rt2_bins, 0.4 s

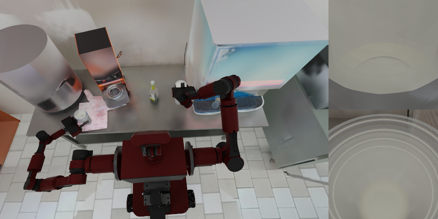R 559 -217 249, 85 1 -53, 1 -100 -1, 83. L 420 564 70, 63 -75 -18, -77 -64 -1, 71. Camera -167 -42 1278, 46 -3 -89, -7 -100 0

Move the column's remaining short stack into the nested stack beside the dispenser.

0 128 126 101 129 127 127 47 128 129 126 128 128 128 76
